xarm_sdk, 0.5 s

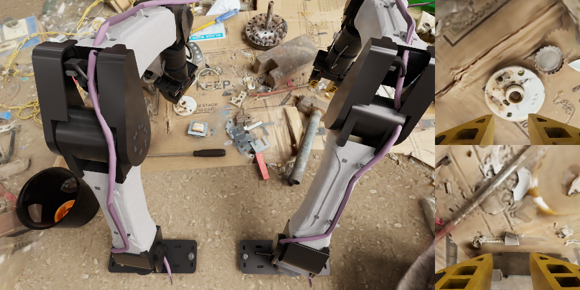R 441 -295 56, 1 0 -100, -41 -91 0, 30. L 408 110 66, 6 9 -99, 87 -49 0, 26. Camera 38 -9 573, 39 2 -92, 1 -100 -2
right.set_servo_cartesian([441.4, -294.6, 55.8, -179.8, -0.3, -24.2])
right.set_gripper_position(266)
left.set_servo_cartesian([408.0, 110.5, 65.9, 179.8, -6.4, 60.4])
left.set_gripper_position(232)

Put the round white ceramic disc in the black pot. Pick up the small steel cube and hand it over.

right.set_servo_cartesian([441.5, -294.6, 55.7, -179.8, -0.3, -24.2])
right.set_gripper_position(259)
left.set_servo_cartesian([414.1, 107.0, 65.0, 179.7, -8.2, 60.5])
left.set_gripper_position(229)
